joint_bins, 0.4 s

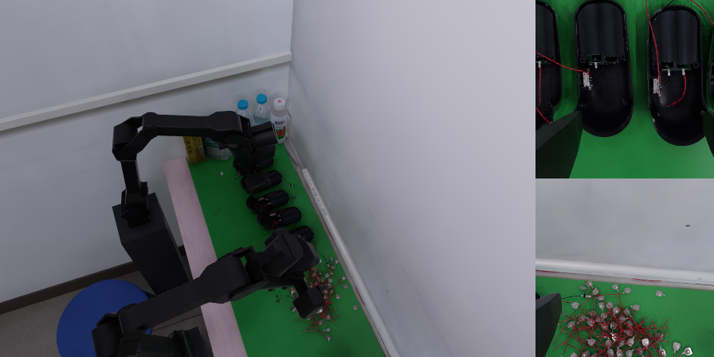R joints 1 70 73 -43 0 -1, 356 -225 278, 77 1 -64, 2 -100 1, 86. L joints -14 99 86 -63 -5 -12, 364 152 145, 26 2 -96, -3 -100 -3, 65. Camera 122 -499 1166, 22 50 -83, 92 -39 1

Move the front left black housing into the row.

128 128 128 128 128 128 255 100 58 84 148 111 114 194
